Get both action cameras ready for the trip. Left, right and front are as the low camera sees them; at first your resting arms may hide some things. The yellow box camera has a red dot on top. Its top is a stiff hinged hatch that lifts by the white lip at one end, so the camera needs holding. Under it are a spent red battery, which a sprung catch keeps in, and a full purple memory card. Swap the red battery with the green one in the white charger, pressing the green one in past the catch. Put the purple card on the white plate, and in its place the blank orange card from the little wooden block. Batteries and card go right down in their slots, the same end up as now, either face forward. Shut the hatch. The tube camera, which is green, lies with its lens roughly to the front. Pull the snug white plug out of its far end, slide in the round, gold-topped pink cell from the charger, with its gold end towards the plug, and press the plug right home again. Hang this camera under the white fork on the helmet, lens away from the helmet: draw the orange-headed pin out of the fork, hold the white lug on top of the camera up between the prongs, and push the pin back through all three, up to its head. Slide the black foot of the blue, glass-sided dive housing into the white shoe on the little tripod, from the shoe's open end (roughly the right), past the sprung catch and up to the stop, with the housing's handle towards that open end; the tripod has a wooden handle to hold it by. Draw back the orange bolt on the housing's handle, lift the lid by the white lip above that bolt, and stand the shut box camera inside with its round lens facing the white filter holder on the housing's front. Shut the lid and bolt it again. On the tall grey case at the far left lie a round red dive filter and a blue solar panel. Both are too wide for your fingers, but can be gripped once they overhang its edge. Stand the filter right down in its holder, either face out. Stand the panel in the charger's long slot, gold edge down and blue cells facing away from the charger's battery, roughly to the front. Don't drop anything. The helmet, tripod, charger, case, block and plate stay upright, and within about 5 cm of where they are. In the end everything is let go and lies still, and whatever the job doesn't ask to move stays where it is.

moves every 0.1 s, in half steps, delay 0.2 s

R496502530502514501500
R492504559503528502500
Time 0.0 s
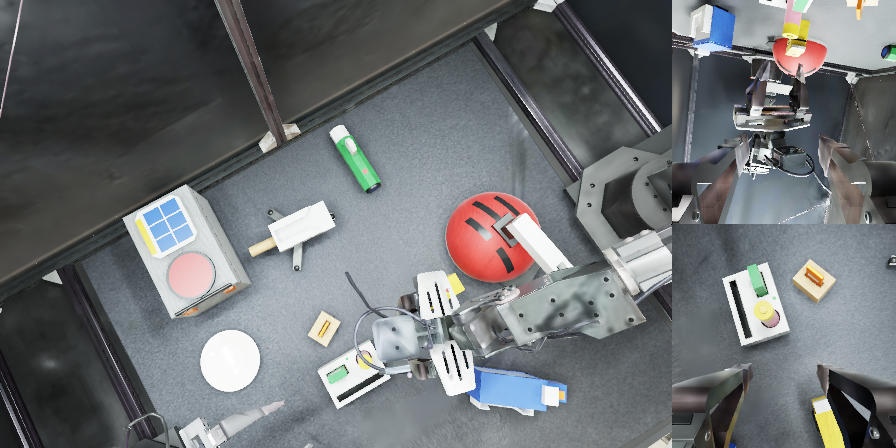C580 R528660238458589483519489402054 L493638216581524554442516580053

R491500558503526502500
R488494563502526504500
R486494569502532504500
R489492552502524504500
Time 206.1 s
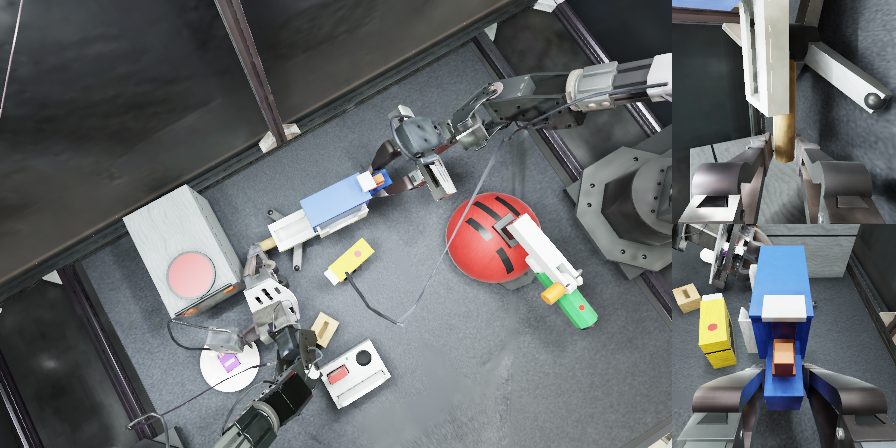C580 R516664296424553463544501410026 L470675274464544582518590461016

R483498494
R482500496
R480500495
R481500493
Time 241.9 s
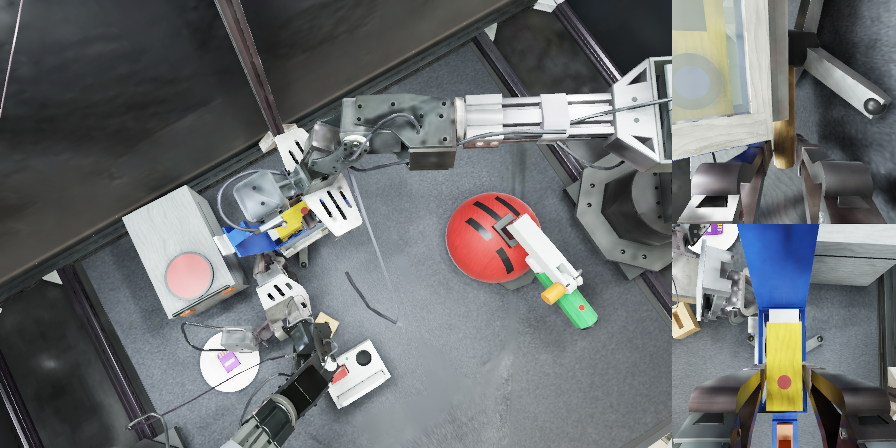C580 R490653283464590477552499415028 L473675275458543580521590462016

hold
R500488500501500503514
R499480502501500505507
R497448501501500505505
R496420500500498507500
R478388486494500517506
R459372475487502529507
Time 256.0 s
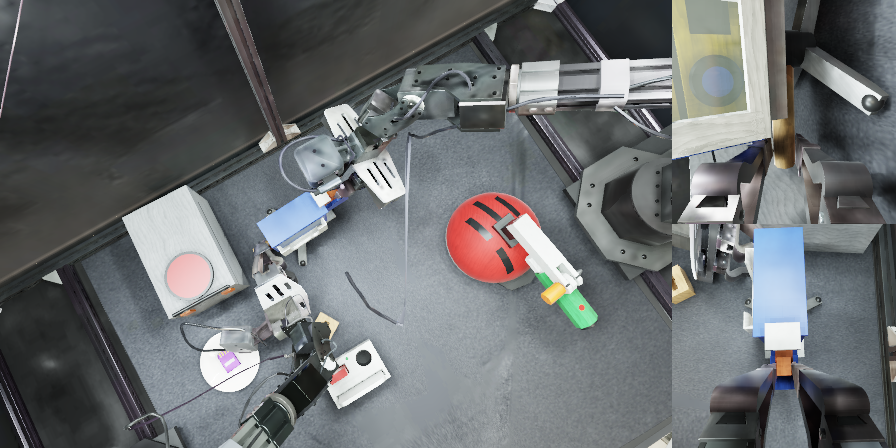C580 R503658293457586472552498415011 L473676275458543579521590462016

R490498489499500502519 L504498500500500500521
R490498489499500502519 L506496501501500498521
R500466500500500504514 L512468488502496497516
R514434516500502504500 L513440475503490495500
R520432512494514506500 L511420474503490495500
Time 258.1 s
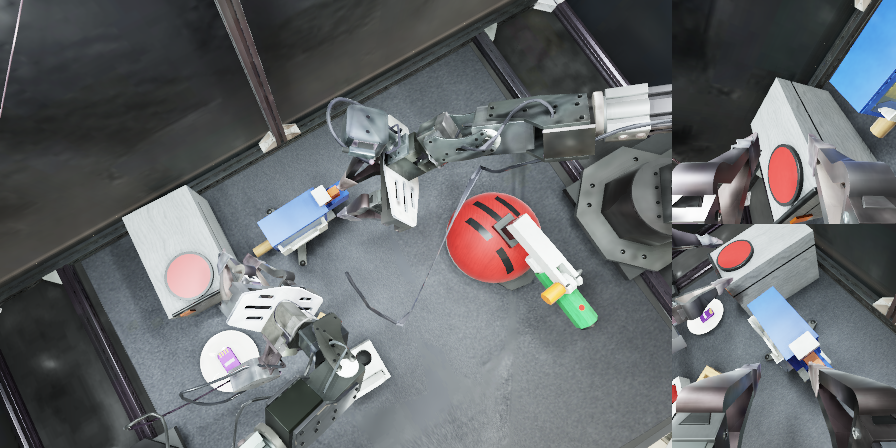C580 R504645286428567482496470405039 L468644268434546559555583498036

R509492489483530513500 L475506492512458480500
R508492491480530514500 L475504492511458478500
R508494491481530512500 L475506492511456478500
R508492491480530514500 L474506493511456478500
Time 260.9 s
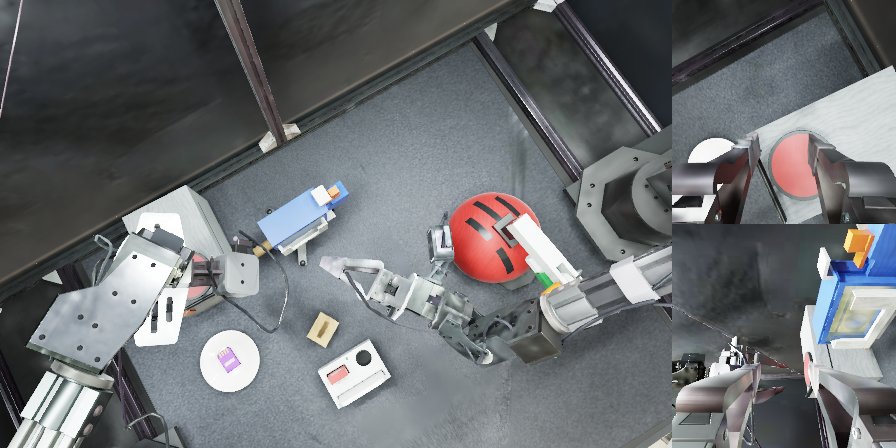C580 R498640266412507547495400504039 L442645257465593491492507599036

R437526485 L486512492513456475500
R435526491505500499500 L485514493513456475500
R436526494505500499500 L488518493513456475500
R458516500505500499500 L493514496509470482500
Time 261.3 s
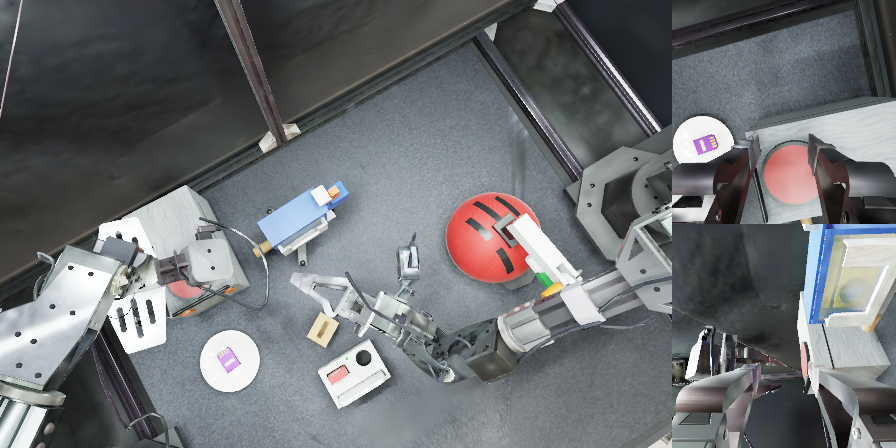C580 R488645261413506549497400507039 L439646255479598493469501595036

R466512510505500499500 L501528498502482489500
R469510512507498500500 L506538501498488492500
R472510516507498500500 L508542502497490493500
R473508517507498500500 L507542500496492495500
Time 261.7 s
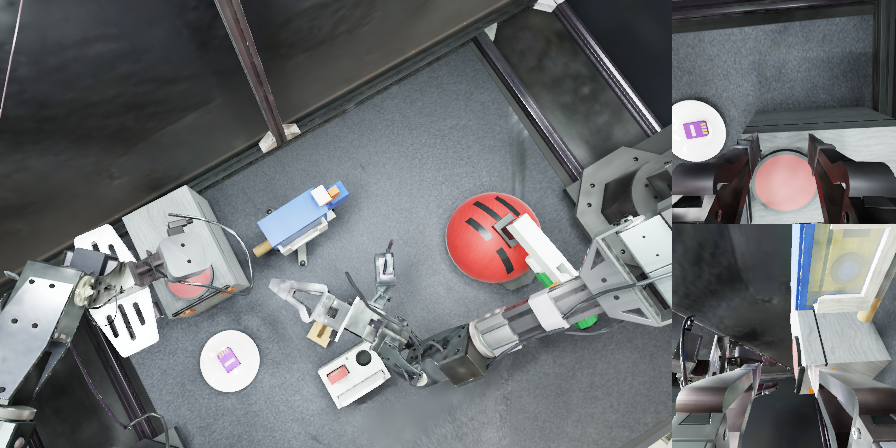C580 R481649260413506549497400507039 L438648255487599496457499590036

R483500513507498500500 L504530500496492495500
R485500509507498500500 L504522500498492496500
R483502508505498499500 L506520501498492496500
R481504507505498499500 L506518501498494496500
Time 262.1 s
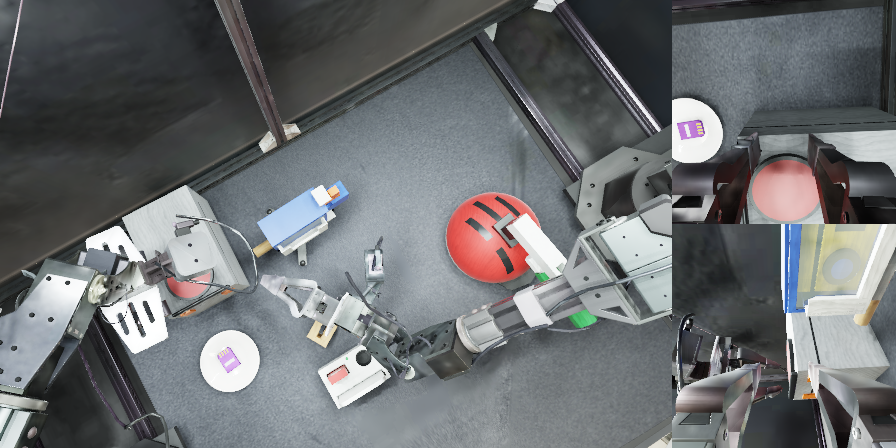C580 R478651261413506549497400506039 L438653255488599495456499590036

R482502510507498500500 L506518501498494496500
R482504510507498500500 L506516501498494496500
R482502510507498500500 L506516501499494497500
R487498511507498500500 L507514500498494496500
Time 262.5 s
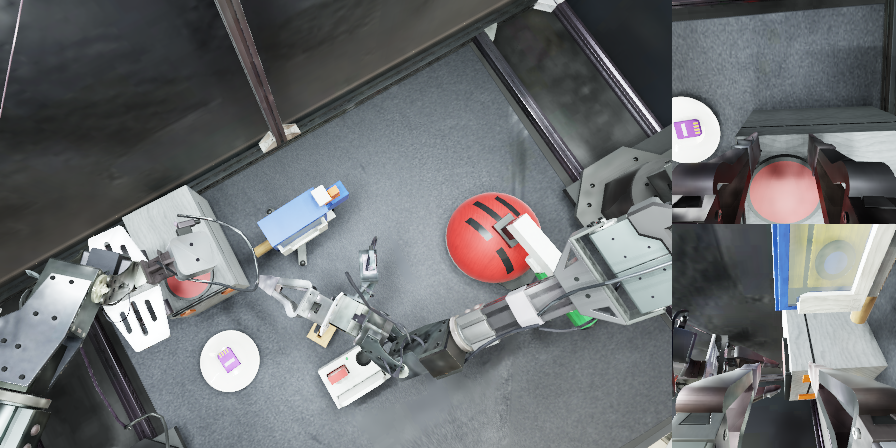C580 R476654261413506548496400506039 L438654256489599496456499590036

R490494508506498501500 L505512499498494496500
R493492507506498501500 L504512500498494496500
R494490506 L505512499498494496500
R495490509 L505512499498494496500
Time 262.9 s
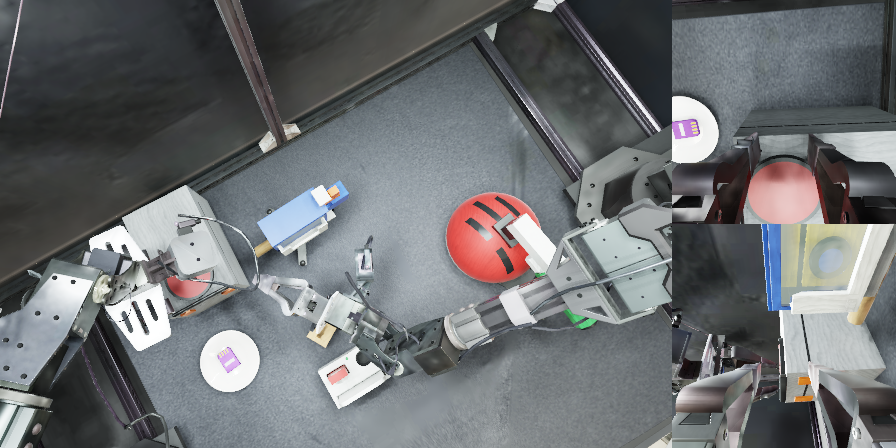C580 R475655262413506548496400506039 L438654256489599496455498590036

R495490509 L504508500
R495492509 L502504501
R498492503 L500502500
R499496502
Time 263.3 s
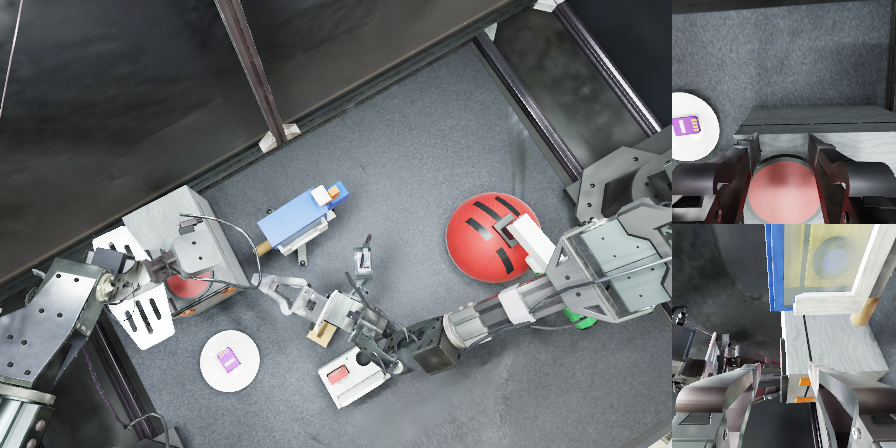C580 R474654262412505548497400505039 L439656256490599495454500589036

R501496498
hold
R501496498
hold
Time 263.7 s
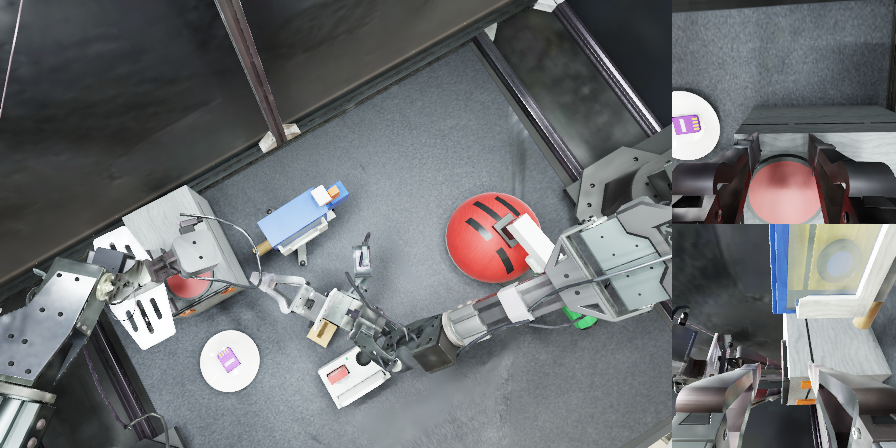C580 R474654263412505548497400504039 L439656256490599495454500589036

hold
L512500507503500495500
L525502513505500489500
L532502517507500485500
L535498519510502483500
R500496500 L536496522510502483500
R498496499 L534494521510502483500
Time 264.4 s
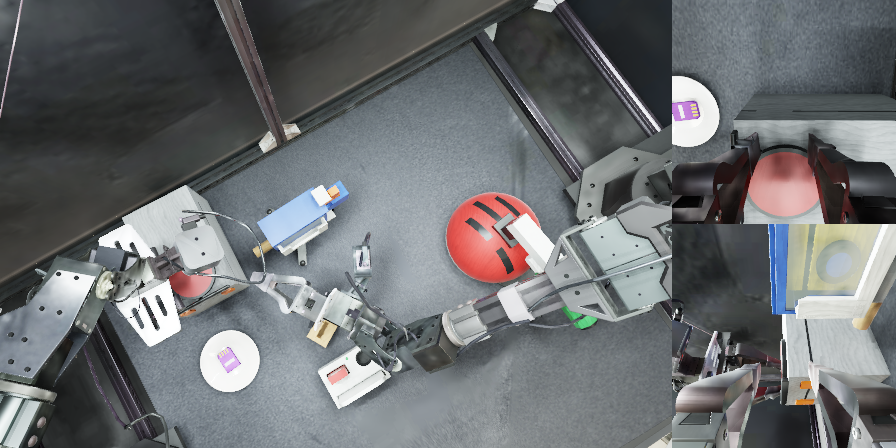C580 R474654263412505548496400503039 L443657257497600498452500588036

R500496500 L537490525510502483500
R499496497 L538484530513502482500
L526486523512502488500
L513488517509502494500
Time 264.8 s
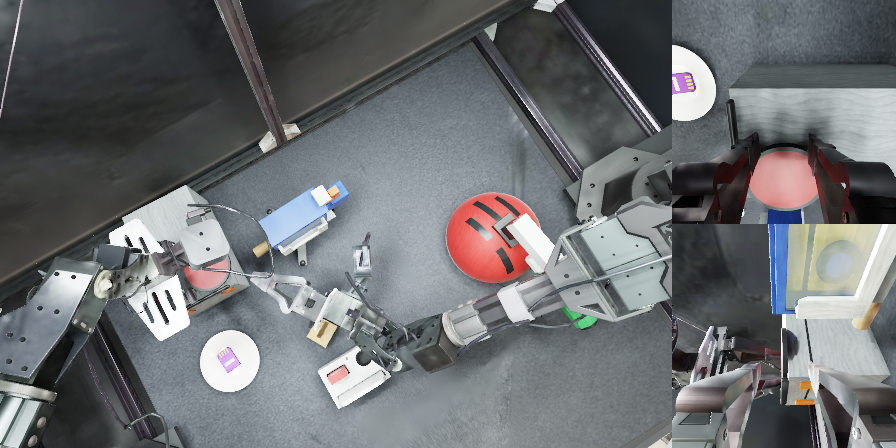C580 R474654263412505548496400503039 L449656261507600503453500588036

L485470502502500504500
L461450490498496511500
L439440484503486502500
L435442484510480492500
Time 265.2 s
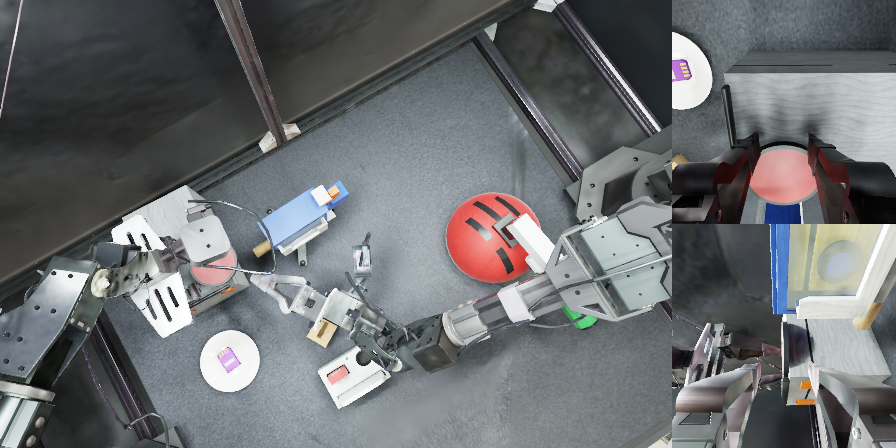C580 R474654263412505548496400503039 L449655261508600504453500588036

L452460490511484490500
L454466486510484487500
L451460484511480486500
L452464487511480486500
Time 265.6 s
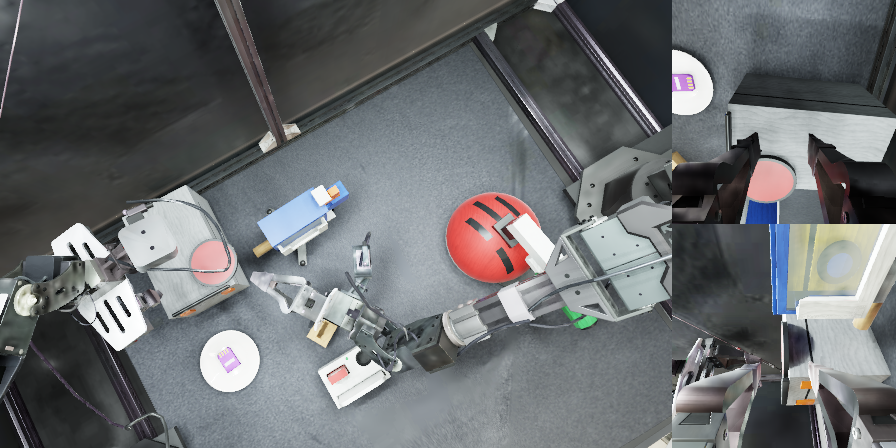C580 R474654263412505548496400503039 L439647259510599509443499582036

L466474491506488490500
L483484494504494493500
L490486497504496493500
L489488495503496495500
